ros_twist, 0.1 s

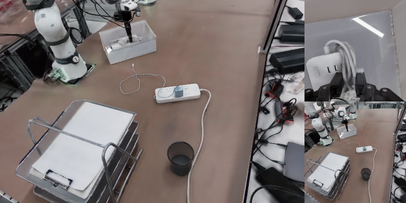R 203 345 55, 9 -10 -99, 55 -83 13, 21. Camera 877 -614 732, -35 57 -74, 90 41 -11

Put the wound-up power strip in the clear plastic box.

twist: {linear: {x: 0.002, y: -0.003, z: 0.005}, angular: {x: -0.01, y: 0.03, z: -0.02}}
gripper: {position: 0.042}
